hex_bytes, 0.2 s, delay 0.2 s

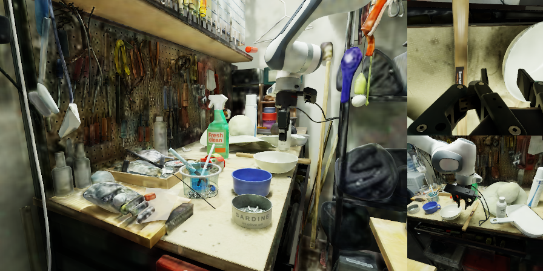R 286 155 802, -13 97 -22, -44 -25 -86, 41. Camera 253, 0 17 99, 100 2 0

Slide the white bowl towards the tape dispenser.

7CE8218147CC8078028BF
